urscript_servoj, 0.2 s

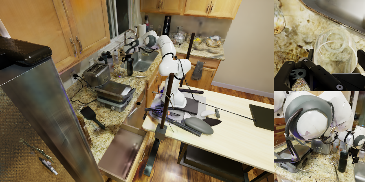R joints -52 62 22 -69 -14 133 -146, 632 -454 88, 15 4 -99, -91 -38 -16, 74. Camera -88 961 964, 29 -71 -64, -92 -38 0
servoj([-0.9072, 1.0767, 0.3787, -1.2023, -0.2448, 2.3257, -2.5417])
rq_move(34)

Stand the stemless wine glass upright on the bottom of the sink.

servoj([-0.9267, 1.0238, 0.3912, -1.2232, -0.2380, 2.2922, -2.5391])
rq_move(155)
